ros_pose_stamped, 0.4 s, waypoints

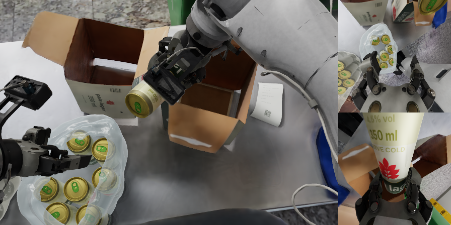R 484 -27 294, -11 45 -89, 72 65 23, 61. L 345 170 332, 24 -48 -84, -48 -81 33, 85. Camera 180 7 912, 35 -4 -94, -12 -99 0
right_pose: {position: {x: 0.4843, y: -0.0268, z: 0.2943}, orientation: {x: -0.374, y: -0.896, z: -0.191, w: 0.143}}
right_gripper: {position: 0.0611}
left_pose: {position: {x: 0.3448, y: 0.1696, z: 0.3322}, orientation: {x: 0.936, y: -0.214, z: 0.178, w: 0.217}}
left_gripper: {position: 0.0851}

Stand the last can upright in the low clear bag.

right_pose: {position: {x: 0.4384, y: 0.0648, z: 0.2817}, orientation: {x: -0.484, y: -0.772, z: -0.321, w: 0.256}}
right_gripper: {position: 0.0321}
left_pose: {position: {x: 0.3449, y: 0.1697, z: 0.3322}, orientation: {x: 0.936, y: -0.214, z: 0.177, w: 0.217}}
left_gripper: {position: 0.0857}
